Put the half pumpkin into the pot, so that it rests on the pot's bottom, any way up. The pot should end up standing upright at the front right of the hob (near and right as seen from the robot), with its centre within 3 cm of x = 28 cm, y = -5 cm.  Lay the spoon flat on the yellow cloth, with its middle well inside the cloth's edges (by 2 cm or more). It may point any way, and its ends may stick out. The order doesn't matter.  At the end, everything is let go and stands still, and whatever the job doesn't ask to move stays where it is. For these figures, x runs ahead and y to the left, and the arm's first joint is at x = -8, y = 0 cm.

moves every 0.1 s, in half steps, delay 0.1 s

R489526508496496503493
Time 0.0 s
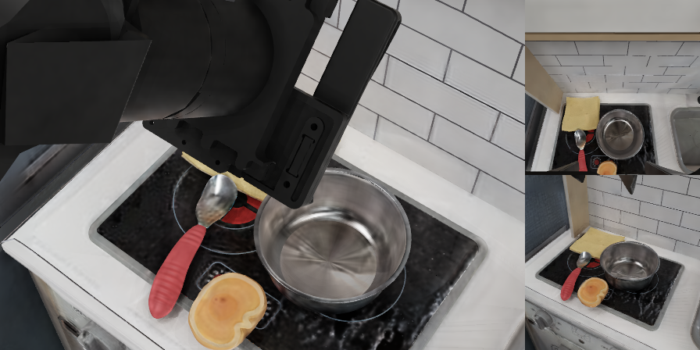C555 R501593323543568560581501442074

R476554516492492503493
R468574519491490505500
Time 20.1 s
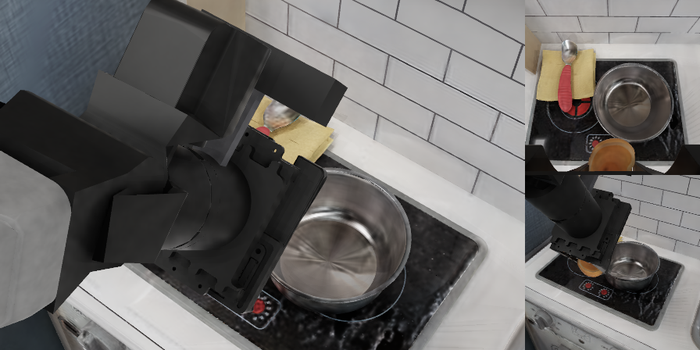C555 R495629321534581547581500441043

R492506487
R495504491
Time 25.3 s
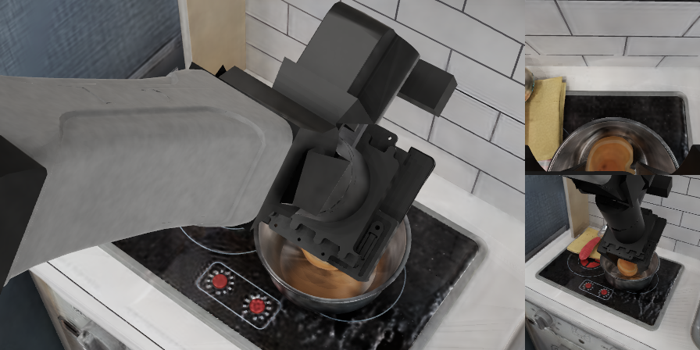C555 R514643333533585540581497441054

R474398518488500472500
R452418531490500471495
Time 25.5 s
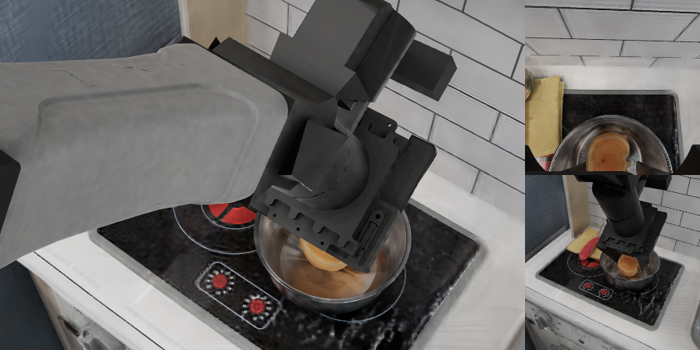C555 R513638335537585538581491442054

R444448531488502475495
R462472514491508483490
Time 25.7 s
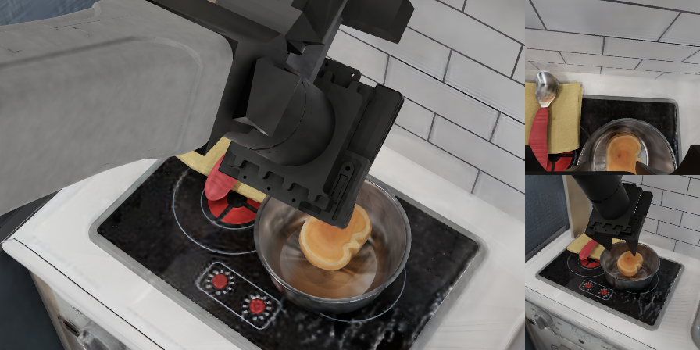C555 R507634339541583538582484446045

R479496505494510487490
R491508505499510490490
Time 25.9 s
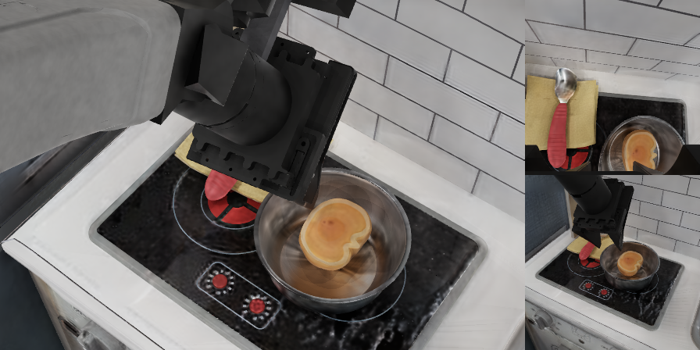C555 R504634340543583535582480446034

R495518507499510490496
R495518507501508494494
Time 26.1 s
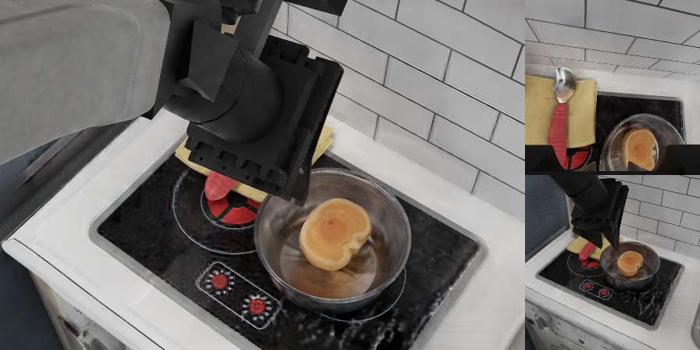C555 R504634340545583534580478445034

R493524507501506496500
R497524505501504496505
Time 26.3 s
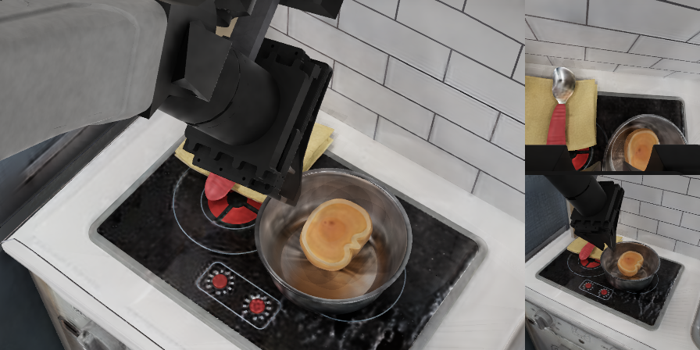C555 R503636340546583533580477445030

R501524504503504495500
R501524506504504497500
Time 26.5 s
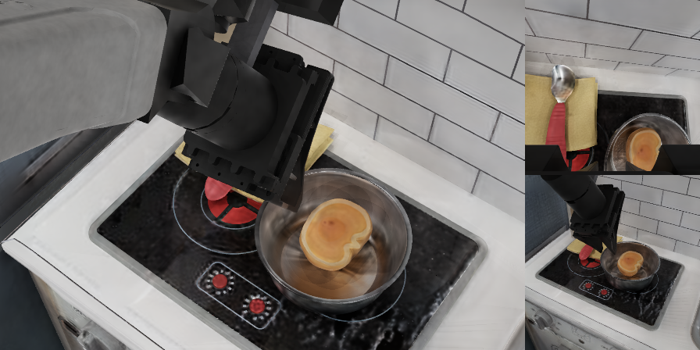C555 R504638340546583532580477444030

R499522506
R499520508506504497500
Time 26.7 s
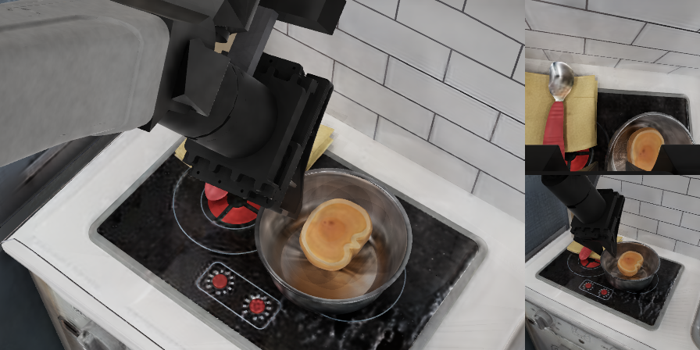C555 R504640340546583532580477444030

R499520506506502497500
R499514506
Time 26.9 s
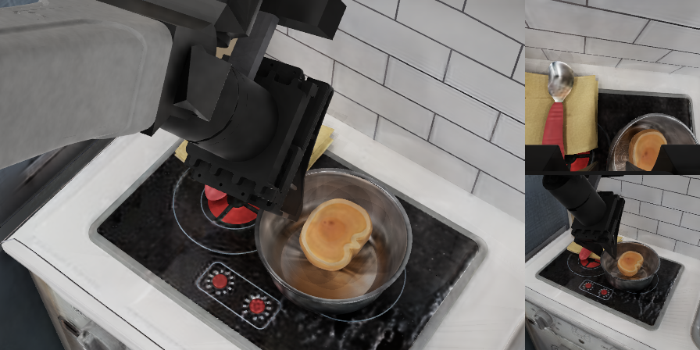C555 R504641340546583532580477444030

R499508506
R499502508
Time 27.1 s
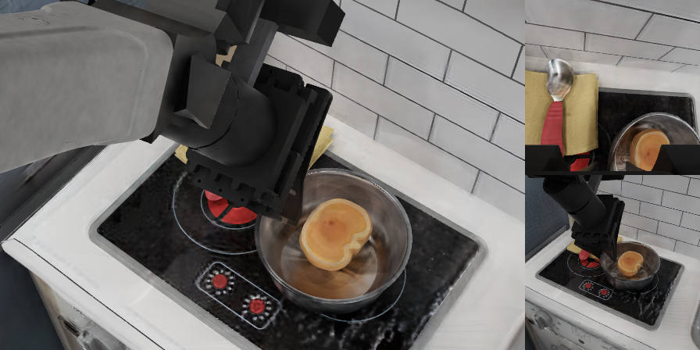C555 R504642340547582532580477444030

R499502506
R499502504
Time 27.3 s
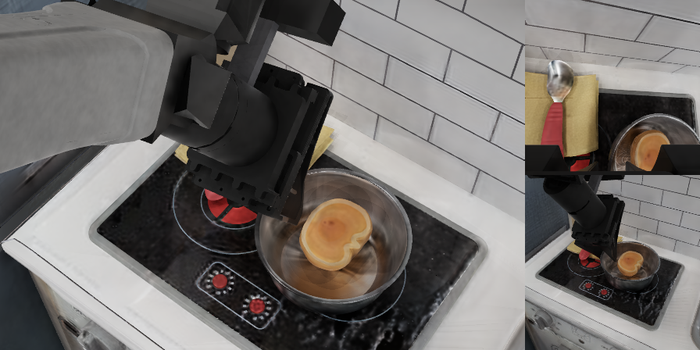C555 R504642341547582532580477444030

R499502504
hold
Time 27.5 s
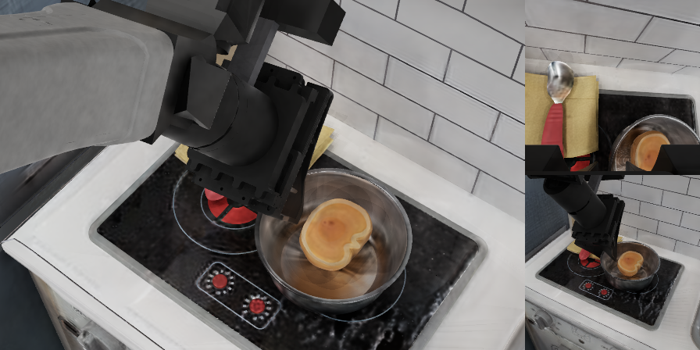C555 R504642341547582533579477444030

hold
hold
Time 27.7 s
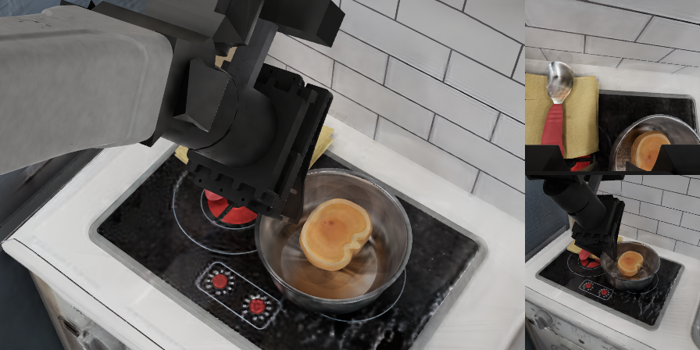C555 R504642341547582533579477443030

hold
hold
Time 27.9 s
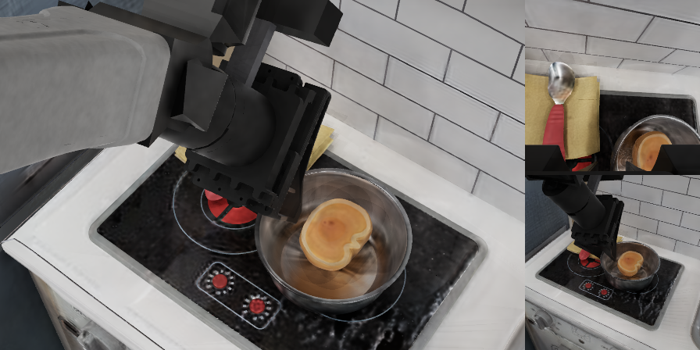C555 R504642341548581533579477443030

hold
R500500498500500500470
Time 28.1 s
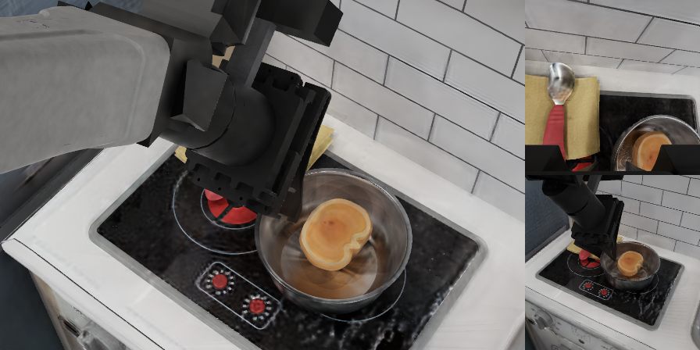C555 R504642341548581533579477443030

R500500498500500500470
R500500498500500500484
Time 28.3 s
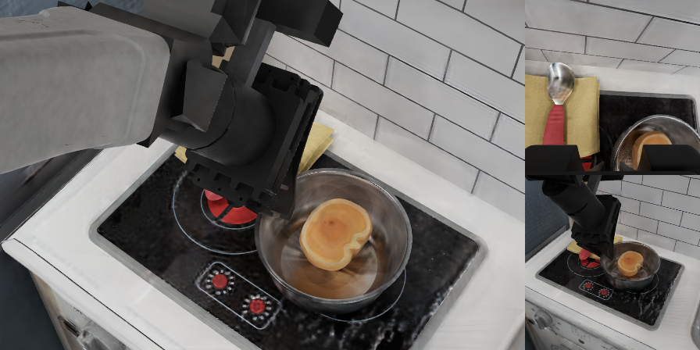C555 R504642341548581533579477443005

hold
hold
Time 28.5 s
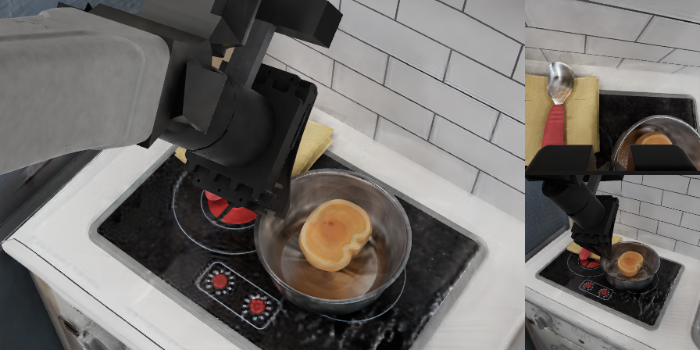C555 R504642341548581533579477443005

hold
R499486496
R501474492
R502462486
R503448477
R501448482
